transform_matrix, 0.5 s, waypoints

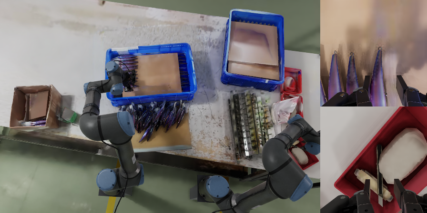R 293 -883 92, 0 1 -100, -95 31 0, 35. L 641 245 89, 7 -28 -96, -99 -10 -4, 40. Camera -122 2 1629, 38 2 -93, 6 -100 0
right matrix: -0.312 -0.950 0.001 0.293 -0.950 0.312 0.006 -0.883 -0.006 0.001 -1.000 0.092; gripper: 0.035
left matrix: 0.085 -0.994 0.066 0.641 -0.953 -0.100 -0.284 0.245 0.289 -0.039 -0.956 0.089; gripper: 0.040

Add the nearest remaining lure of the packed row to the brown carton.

left matrix: 0.085 -0.994 0.066 0.641 -0.953 -0.101 -0.284 0.246 0.289 -0.038 -0.956 0.090; gripper: 0.000
